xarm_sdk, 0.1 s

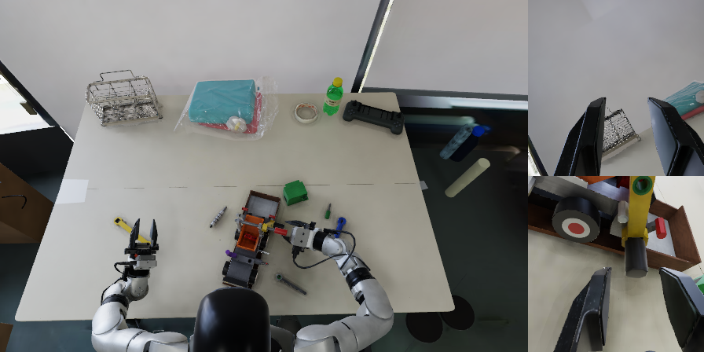R 329 -119 51, 47 76 -45, 86 -28 44, 37. L 317 260 159, 82 -18 54, 13 -86 -49, 33. Camera -5 -37 995, 48 -2 -88, -3 -100 1
right.set_servo_cartesian([328.8, -119.2, 50.5, 135.8, -51.3, 109.4])
right.set_gripper_position(378)
left.set_servo_cartesian([316.7, 259.9, 159.3, -42.5, -43.0, -139.2])
left.set_gripper_position(341)

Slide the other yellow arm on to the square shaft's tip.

right.set_servo_cartesian([328.9, -119.3, 50.5, 135.7, -51.3, 109.3])
right.set_gripper_position(389)
left.set_servo_cartesian([320.5, 283.0, 141.4, -32.1, -60.7, -137.4])
left.set_gripper_position(348)
